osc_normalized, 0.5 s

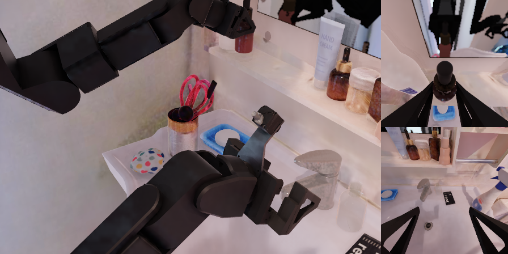R 443 -239 233, 92 -3 -39, -2 -100 3, 99. L 677 153 311, 90 1 -44, 1 -100 -1, 40. Camera 52 -587 636, 47 71 -52, 84 -55 0

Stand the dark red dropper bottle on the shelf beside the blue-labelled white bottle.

[0.000, 0.000, 0.000, 0.000, 0.000, 0.000, -0.98, 0.071, 0.001, -0.068, 0.001, 0.006, 0.001, 1.00]
